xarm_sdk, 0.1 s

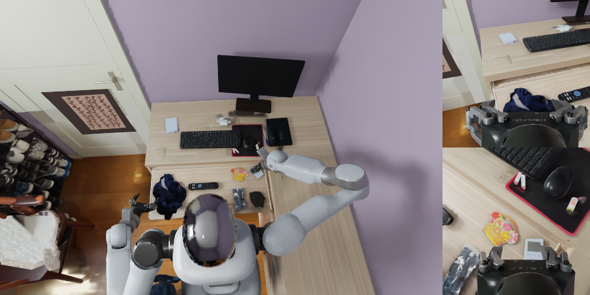R 452 -246 141, 31 22 -93, 58 -82 0, 69. L 300 344 217, 78 -20 -59, -27 -96 -2, 102. Camera -112 -31 1473, 47 -2 -88, -6 -100 -1
right.set_servo_cartesian([452.4, -246.2, 140.9, -179.8, -22.1, 35.2])
right.set_gripper_position(573)
left.set_servo_cartesian([300.4, 344.3, 216.7, -177.8, -53.9, -17.2])
left.set_gripper_position(850)

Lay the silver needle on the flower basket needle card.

right.set_servo_cartesian([448.6, -244.2, 139.8, -179.7, -21.9, 35.4])
right.set_gripper_position(577)
